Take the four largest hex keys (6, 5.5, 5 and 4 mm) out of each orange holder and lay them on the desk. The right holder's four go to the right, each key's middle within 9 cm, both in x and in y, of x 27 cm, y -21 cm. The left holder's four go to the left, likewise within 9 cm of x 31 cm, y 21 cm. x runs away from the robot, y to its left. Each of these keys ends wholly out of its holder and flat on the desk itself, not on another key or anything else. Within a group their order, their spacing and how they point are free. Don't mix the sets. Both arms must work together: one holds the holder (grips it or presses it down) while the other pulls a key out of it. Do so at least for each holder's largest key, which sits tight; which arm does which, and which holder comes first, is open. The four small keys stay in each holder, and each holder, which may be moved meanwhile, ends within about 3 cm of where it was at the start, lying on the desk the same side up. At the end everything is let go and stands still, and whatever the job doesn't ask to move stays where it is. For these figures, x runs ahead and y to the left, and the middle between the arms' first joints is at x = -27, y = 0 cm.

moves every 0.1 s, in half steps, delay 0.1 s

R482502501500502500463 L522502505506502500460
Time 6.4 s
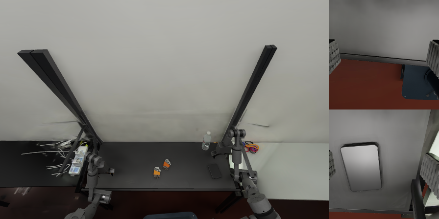C546 R596780382502600499600498506083e609751336 L382779350500600503600500509082e381759311

R462506506502502500464 L536506506510504499460
R425510507504502500474 L575512515518510497468
R399512509506504500494 L605516521526514498488
R385512511508504503508 L617518522528518498506
R387512511506504502500 L615518520528516498500e523528453
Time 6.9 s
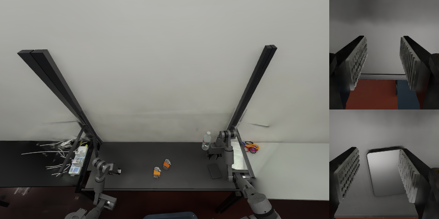C546 R580783383502600502600498501043e597752335 L402781355504598521600496500036e390764305

R387514509506504500500 L615518520528516498500e511524451
R385514509506504500500 L611520519526516500500
R385512507506504502500 L613520519526516500500
R385512507506504502500e438490494 L615520520528516500500
R385512507506504500500e442484496 L613522519528516500500e484510467
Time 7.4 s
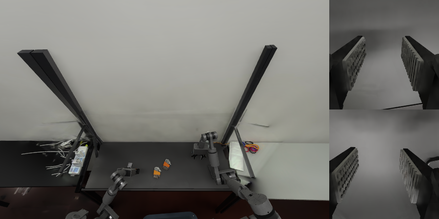C546 R552787385502600507600499494044e577752333 L435783363512587547599495484038e396770294

R389512509506502500500 L611524519528516500500e475504480
R387512509506504500500 L607524523528516502500
R387512507506504500500 L611524521528516500500
R385510505506504502500e452468505 L613522521528516500500e498498502
R385510505504504502500e459460513 L611524521528514500500e499492520
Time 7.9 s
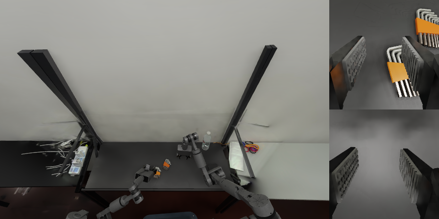C546 R523791387502599511599499488044e561747330 L468787369524570567595498469038e396772287

R403510508504502498500 L597520524526514502500
R411508506506502500500 L583520521524512502500
R434504502 L557514516516508501500
R456502501502502500500e495472520 L533514510510504503500e498484538
R478500503e509480523 L511508509e490486535
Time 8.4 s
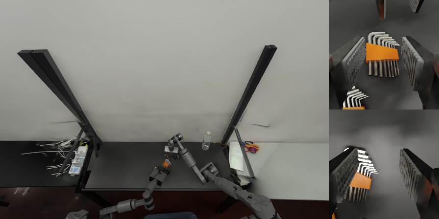C546 R502793388502599514599500484044e550739331 L492790373533555577591503459038e399771290

R498496506 L493504508
R496498502 L490506503
R496498502 L490504503
R496498502 L490504503
R494500502 L490506503
L494504504
L496502502
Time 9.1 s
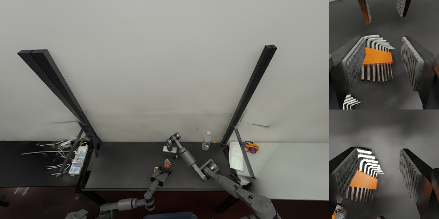C546 R501793389502599515599500483044e551737334 L493791374533554577591505458038e398769294

hold
hold
hold
R496506502 L493512516500502500461
R492510505500496500500 L486526531500502500461
R490512505e513488517 L482532537500500502472
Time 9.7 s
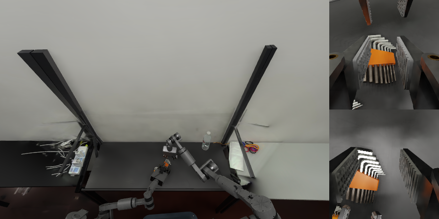C546 R500794389502599515599500484044e551736334 L492793376533554577590505457017e397769295

R490514505e517484521 L482532537500500500493e472482532
R495516508 L489526521e476484529
R492518505 L493520508
R490518503 L500520498
R488518503e505486514 L496520498
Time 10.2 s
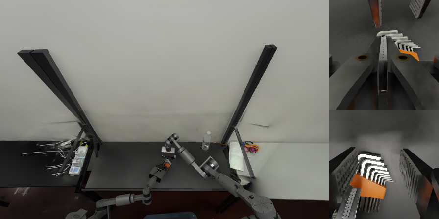C546 R497798391502599515599500486044e552734336 L489799382533554578591505458000e391766299

R490514501e511484517 L494520498e489496507
R498508506 L492522495e487494509
R498504502 L494516496
R500502500 L496510496
L498510496
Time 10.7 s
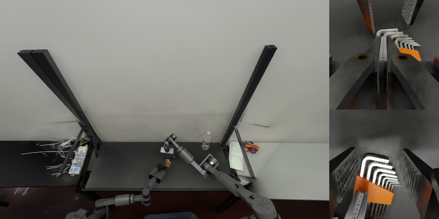C546 R495801391502599515599500486044e552731338 L489800382534551579590505457000e390766300

L498510496
L498510496
L496510496
L496510496
L498510498
R494510502 L498510498
R488522503500502500500 L496510496
R492514501500502500480 L496510496
R498504500500500500480e504494506 L498510496
R500500500500500500485e506496506 L498510496
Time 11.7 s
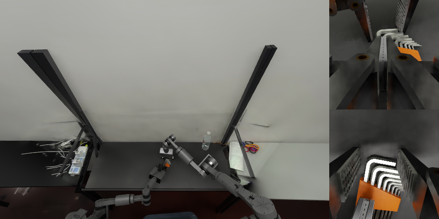C546 R494804392503599515599500485036e551731338 L489800382534551579590505457000e390766300

R502498502500500500492 L496510496
R500500500500500500492 L496510496
R500500500500500500492 L498510498
L498510498
L498510496
L496510496
L496510496
L498510496
L498510496
L498510496
L496510496
R502496502 L496510496
R502492504 L498510498
R503494510 L498510498
R505496516 L496510496
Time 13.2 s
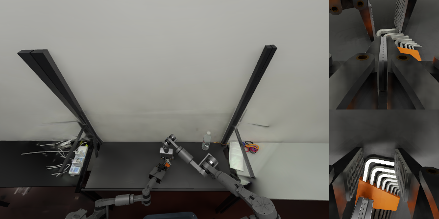C546 R494804392503599515599500484033e552730339 L490800382534551579590505457000e390766300

R505498518e511478519 L496510496
R507498520e511474521 L498510496
R510496527 L496510496
R509498523 L496510496
R509498521 L496510498
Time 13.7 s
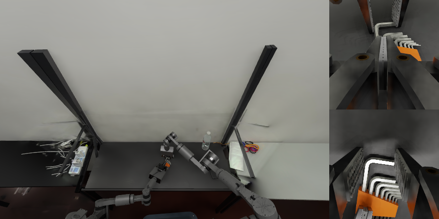C546 R495803395502599514599500485033e553725342 L490800382535551579590505457000e390766300

R509500521 L496510496
R510500527 L496510496
R512498531e501470516 L498510498
R512498531e501466516 L498510498
R514498533 L496510496
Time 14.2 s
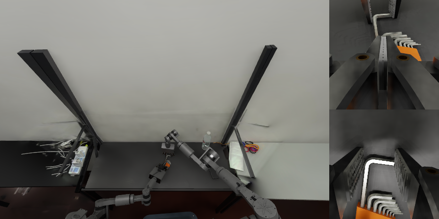C546 R497804401502599513599500484033e552720344 L490800382535551578590505457000e390766300

R512498533 L496510496
R512496533 L496510496
R509496521 L496510496
R502498504 L496510496
L496510498
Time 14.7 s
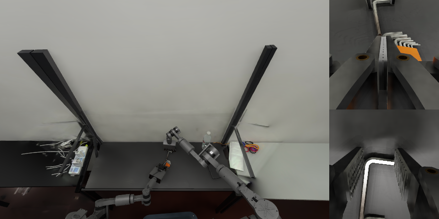C546 R500803409503599516599500484033e551713346 L490800382535551578590505457000e390766300

L496510498
L496510496
L498510496
L498510498
L496510496
R500486498 L496510496
R500474498 L496510496
R523476491 L496510496
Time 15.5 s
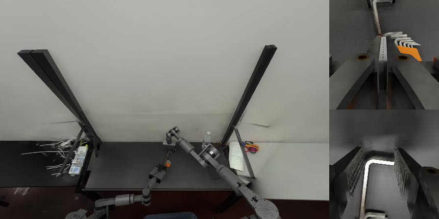C546 R500801408502599515599500485033e553715346 L490800382535551579590505457000e390766300

R551482483 L496510498
R582494475 L496510498
R603500465 L498510496
R613506461 L498510496
R613506461 L496510498
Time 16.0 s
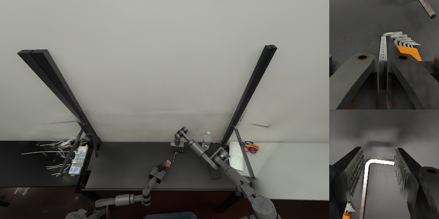C546 R517797402502599515599500485033e573729348 L490800382535551579590505457000e390766300

R601504464 L496510498
R590504470 L496510496
R566516478 L496510496
R547528485 L496510498
R525526492 L496510498
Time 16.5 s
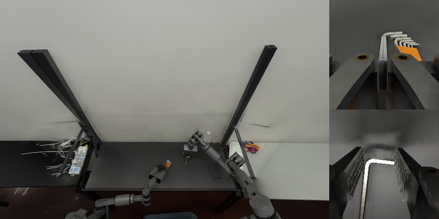C546 R539799394502599516599500485033e596739345 L490800382535551579590505457000e390766300

R508522497 L496510496
R500514498 L498510496
R500508498 L496510498
L496510498
L496510496
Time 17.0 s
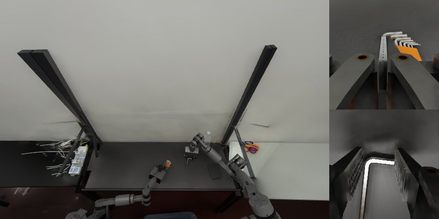C546 R541803393502599515599500485033e599742344 L490800382535551579590505457000e390766300

L496510496
L498510498
L496510498
L496510496
L496510496
L496510498
R500500500500500500514 L496510498
R500500500500500500510 L498510496
R500500500500500500508 L498510496
L496510498
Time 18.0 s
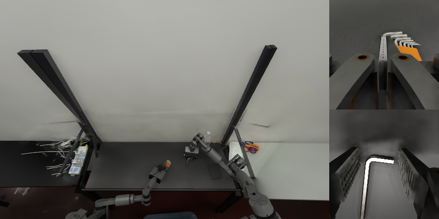C546 R541803393502599515599500485041e599742344 L490800382535551579590505457000e390766300

L496510498
L498510496
R500486502 L496510496
R500472502 L496510498
R476468498 L496510498
R452466497500502500500 L496510496
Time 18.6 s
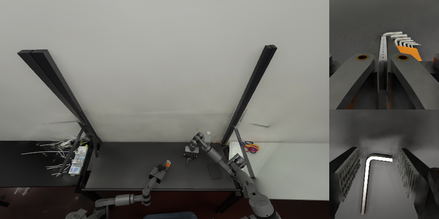C546 R541800393503599515599500485041e596740344 L490800382535551579590505457000e390766300

R410478492 L496510496
R381492488500504500500 L496510498
R369498483 L498510498
R369498483500502500500 L498510496
R385498486e393472483 L496510496
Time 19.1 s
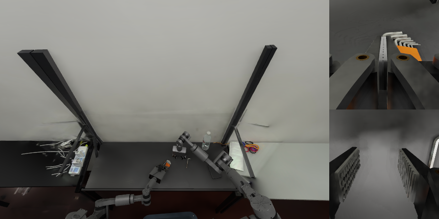C546 R515797390503599515598500481041e575735345 L490800382535551579590505457000e390766300

R401498485500502500500 L496510496
R436514494 L496510496
R464528502 L496510498
R490522501 L496510498
R498506498e504496504 L496510496
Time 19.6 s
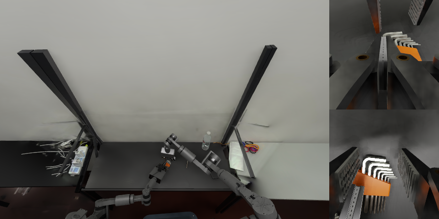C546 R497800389504599515598500480041e557729342 L490800382535551579590505457000e390766300

Re506494506 L498510496
L498510498
L496510498
L496510496
L496510496
L496510498
R496514506500496502500 L496510498
R489528509500492502500 L496510496
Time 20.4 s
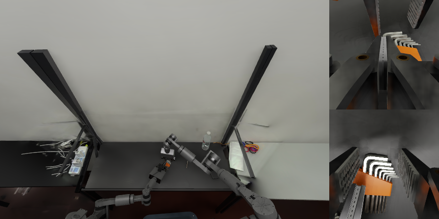C546 R496801389503599515598500481041e557729342 L490800382535551579590505457000e390766300

R494518506500494500480 L498510496
R498504500500498500480 L496510498
R500500498500500500486 L496510498
R502500500500500500494 L496510496
R500500500500500500494 L496510496
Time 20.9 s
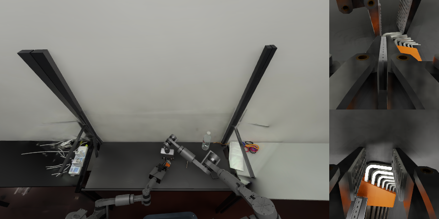C546 R496804391502599516599500484028e557729342 L490800382535551579590505457000e390766300

R500500500500500500494 L496510498
R500500500500500500504 L496510498
L498510496
L498510496
L496510498
L496510498
L496510496
L496510496
L496510498
R500500500500500500514 L496510498
R500500500500500500513 L496510496
R500500500500500500511 L496510496
L496510498
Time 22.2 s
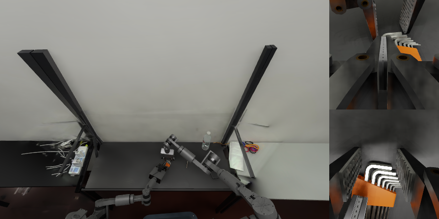C546 R496804391502599516599500484038e557729342 L490800382535551579590505457000e390766300

L498510498
L498510496
L496510496
R500500496 L496510498
R499500492 L496510498
R498500494500500500482 L496510496
R500500498500500500482 L496510496
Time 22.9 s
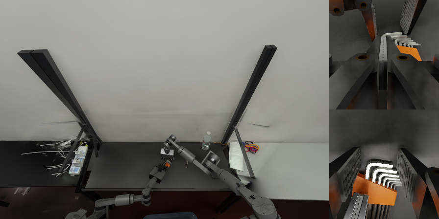C546 R495804390502599516599501484037e557729342 L490800382535551579590505457000e390766300

R500500500500500500487 L496510498
R500500500500500500492 L496510498
R500500500500500500492 L496510496
R498500500500500500492 L496510496
L498510498
L498510496
L496510496
L496510498
L496510498
L496510496
L496510496
L496510498
R502496502 L496510498
R502492506 L496510496
R507494520 L498510496
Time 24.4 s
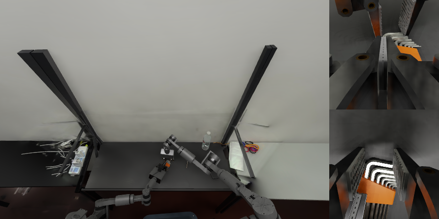C546 R496804390503599515599500484030e557729342 L490800382535551578590505457000e390766300

R512498535 L496510498
R515498543 L496510498
R515498545e501464520 L498510496
R517498547e499460520 L496510496
R517496549 L496510498
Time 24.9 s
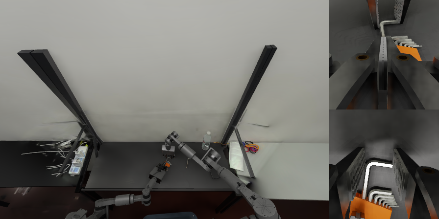C546 R498804398502599514599500484030e556723345 L490800382534551579590505457000e390766300

R513498539 L496510498
R510496533 L496510496
R509486521 L496510496
R505474510 L498510496
R530476500 L498510496
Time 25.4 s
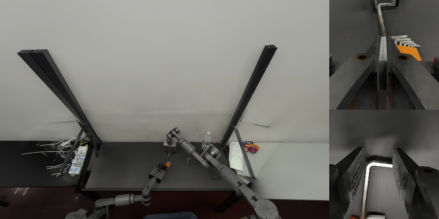C546 R501802407502599515599500483030e557718347 L490800382535551579590505457000e390766300

R555480490 L496510496
R591492484 L496510496
R618500480 L496510496
R628506478 L496510498
R626506478 L498510498
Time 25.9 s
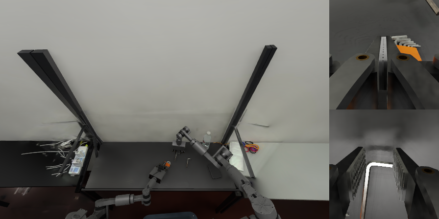C546 R520797403502599516599501484029e577728350 L490800382535551579590505457000e390766300

R591518484 L498510496
R559530490 L496510496
R528526494 L496510496
R510522499 L498510496
R502514500 L498510496
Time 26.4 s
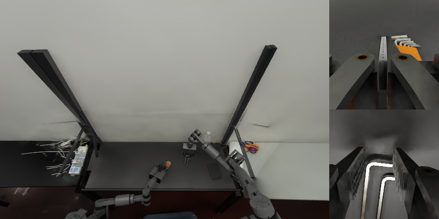C546 R538802399502599515599501484029e595735348 L490800382534551579590505457000e390766300

R500506500 L496510498
L496510498
L496510496
L498510496
L496510498
L496510496
L498510496
L496510498
L496510496
R500500500500500500514 L496510496
R500500500500500500510 L498510498
